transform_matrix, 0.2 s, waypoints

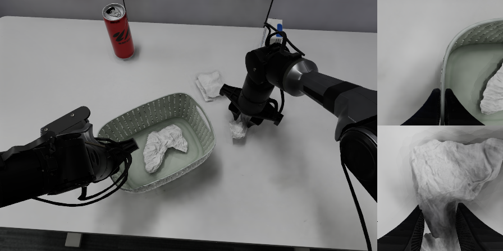R 377 -119 31, 3 3 -100, -47 -88 -4, 28. L 212 158 123, 34 5 -94, 51 -85 14, 3. Camera 24 -12 678, 45 3 -89, 8 -100 0
right matrix: 0.883 -0.469 0.026 0.377 -0.469 -0.882 0.028 -0.119 0.010 -0.037 -0.999 0.031; gripper: 0.028
left matrix: 0.789 0.510 0.341 0.212 0.525 -0.849 0.054 0.158 0.318 0.136 -0.938 0.123; gripper: 0.003

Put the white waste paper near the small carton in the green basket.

right matrix: 0.816 -0.577 0.048 0.379 -0.577 -0.803 0.149 -0.111 -0.047 -0.149 -0.988 0.082; gripper: 0.000
left gripper: 0.000
